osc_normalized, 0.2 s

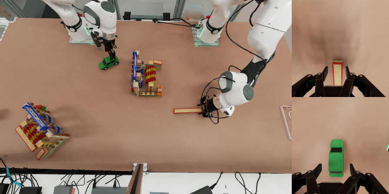R 247 -245 103, 12 -23 -97, -87 -49 1, 81. L 616 389 25, 0 -26 -97, 100 5 -1, 57. Camera 839 24 935, -32 0 -95, -1 100 0

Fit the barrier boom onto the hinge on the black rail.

[0.000, 0.000, 0.000, 0.000, 0.000, 0.000, -0.86, -0.002, -0.006, -0.021, 0.000, 0.000, 0.000, -0.30]
